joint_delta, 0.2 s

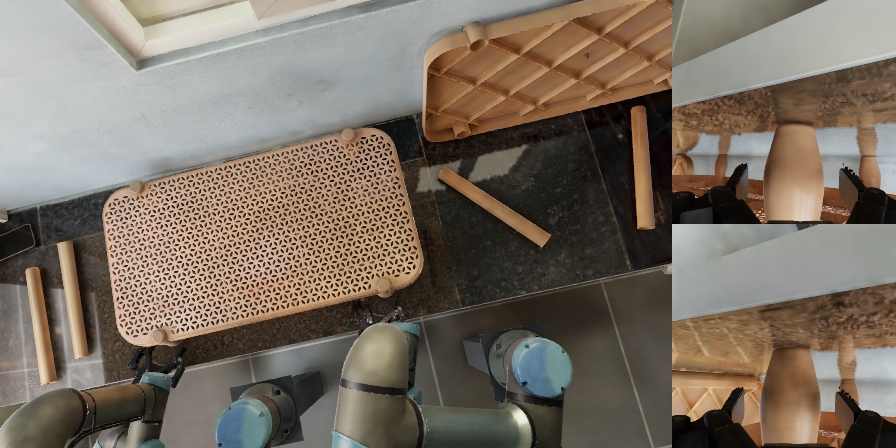R joints 160 -39 135 -170 -159 106, 231 -31 49, 84 -42 -35, 44 90 -4, 76. L joints 158 -41 137 -160 -158 117, 225 570 50, 79 -51 -35, 53 85 -4, 75. Camera 140 -49 1546, 20 7 -98, -21 -97 -11

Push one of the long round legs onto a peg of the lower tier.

R524479490586508561501 L524482485579512553501
